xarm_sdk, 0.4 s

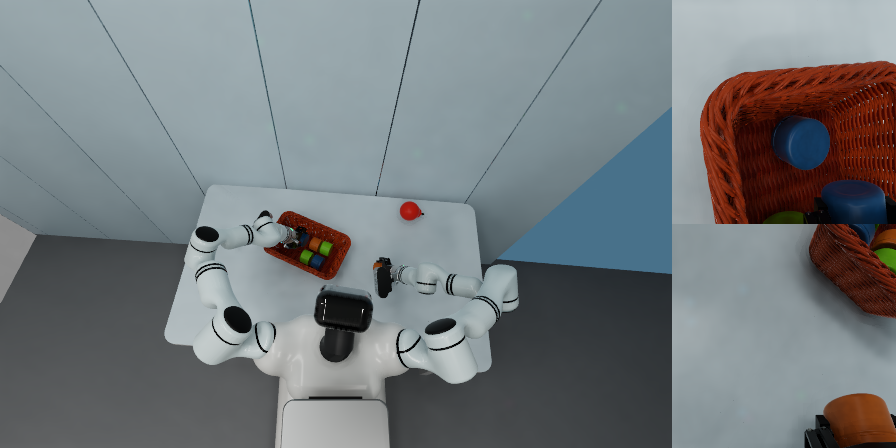R 346 -157 80, 39 30 -87, 89 13 44, 51. L 447 157 94, 35 -22 -91, 78 -46 42, 51. Camera -123 7 1336, 46 1 -89, 6 -100 2
right.set_servo_cartesian([345.5, -157.5, 80.1, 152.9, -12.6, 104.5])
right.set_gripper_position(698)
left.set_servo_cartesian([446.8, 156.8, 94.4, 155.3, 0.6, 59.2])
left.set_gripper_position(705)

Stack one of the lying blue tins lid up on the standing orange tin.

right.set_servo_cartesian([377.9, -172.4, 80.2, 150.0, 0.0, 117.2])
right.set_gripper_position(139)
left.set_servo_cartesian([434.7, 137.1, 149.0, 155.7, 0.4, 59.8])
left.set_gripper_position(151)
